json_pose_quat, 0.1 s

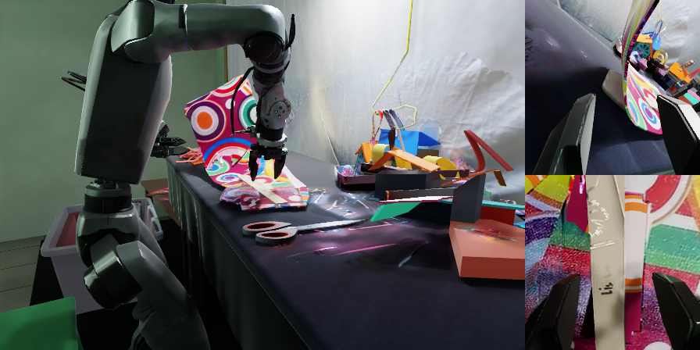R 258 -16 51, 2 39 -92, 100 0 2, 49. L 119 340 86, 91 -42 4, -35 -71 61, 43. Camera -11 -749 220, 33 92 -21, 94 -34 0
{"right": {"position": [0.258, -0.016, 0.051], "rotation": [0.133, -0.691, -0.696, -0.147], "gripper": 0.049}, "left": {"position": [0.119, 0.340, 0.086], "rotation": [0.375, 0.689, 0.079, 0.615], "gripper": 0.043}}

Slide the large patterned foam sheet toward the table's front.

{"right": {"position": [0.247, -0.032, 0.093], "rotation": [0.159, -0.699, -0.677, -0.166], "gripper": 0.056}, "left": {"gripper": 0.044}}
